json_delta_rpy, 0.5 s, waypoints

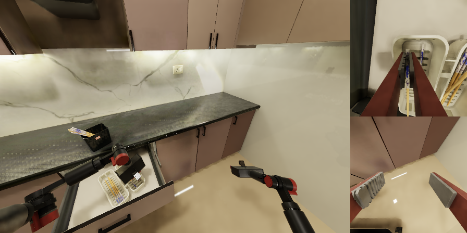R 605 -403 -131, 73 0 -69, 0 -100 1, 70. L 512 254 -113, 9 -12 -99, -75 65 -14, 4. Base. Camera 100 1 580, 86 3 -51, 2 -100 -2

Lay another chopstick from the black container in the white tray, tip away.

{"right": {"position": {"x": -0.1, "y": 0.0, "z": -0.3}, "rotation": {"roll": 0.0, "pitch": 0.1, "yaw": 0.1}}, "left": {"position": {"x": -2.0, "y": 0.0, "z": -39.4}, "rotation": {"roll": -0.2, "pitch": 0.0, "yaw": -0.2}, "grip": 0.24}}
